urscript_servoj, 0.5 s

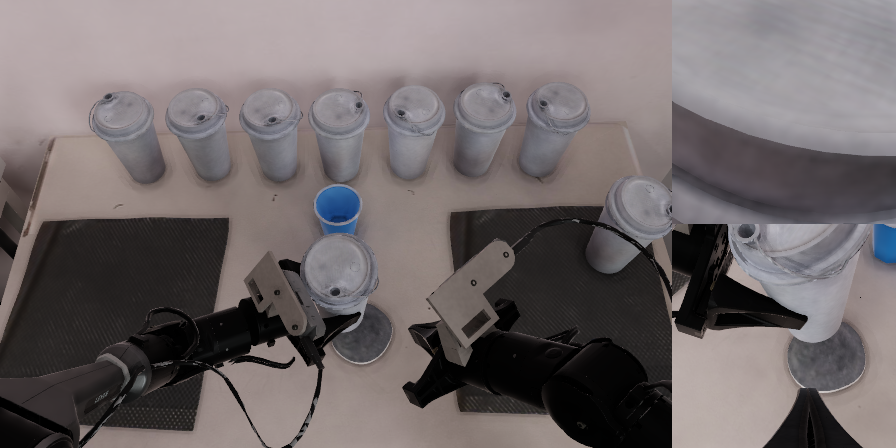R joints 38 65 -49 7 35 -5, 240 -88 206, 49 52 -70, 66 -75 -9, 0. L joints -23 102 -40 54 -50 -27, 332 4 117, 42 -83 -35, -89 -45 -1, 69. Camera -2 -14 848, 52 2 -86, -1 -100 -3
servoj([0.6649, 1.1320, -0.8520, 0.1190, 0.6107, -0.0910]) # right
rq_move(255) # right
servoj([-0.3946, 1.7800, -0.6994, 0.9377, -0.8764, -0.4739]) # left
rq_move(68) # left

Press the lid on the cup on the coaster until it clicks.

servoj([0.6384, 1.3993, -1.1139, 0.2297, 0.6756, -0.1550]) # right
servoj([-0.4411, 1.9044, -0.7352, 0.9116, -0.9367, -0.4226]) # left
rq_move(80) # left
